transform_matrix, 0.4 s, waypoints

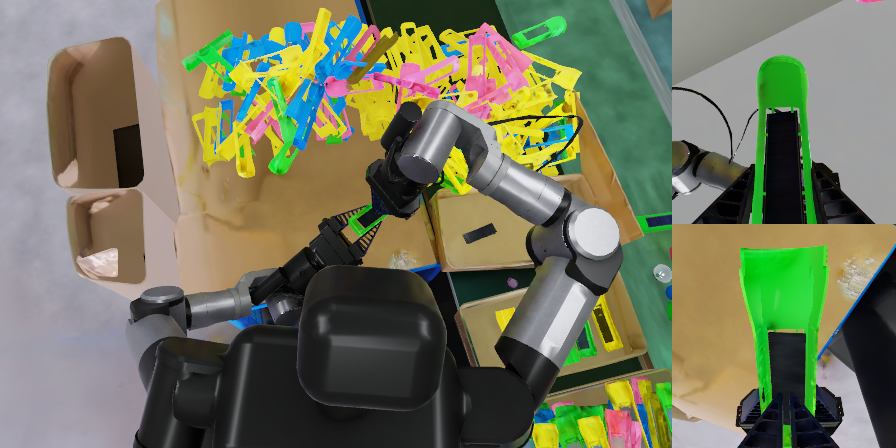R 370 -60 289, 1 17 -99, -73 -67 -12, 7. L 362 -50 267, 58 -70 42, 73 67 11, 41. Camera 12 13 1231, 32 1 -95, 6 -100 1
right matrix: 0.679 -0.734 0.009 0.370 -0.724 -0.669 0.168 -0.060 -0.117 -0.121 -0.986 0.289; gripper: 0.007
left matrix: 0.361 0.731 0.580 0.362 -0.240 0.673 -0.699 -0.050 -0.901 0.113 0.419 0.267; gripper: 0.041

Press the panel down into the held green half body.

right matrix: 0.681 -0.732 0.001 0.368 -0.722 -0.671 0.169 -0.056 -0.123 -0.116 -0.986 0.277; gripper: 0.004
left matrix: 0.361 0.732 0.578 0.362 -0.242 0.672 -0.700 -0.050 -0.901 0.113 0.420 0.267; gripper: 0.031
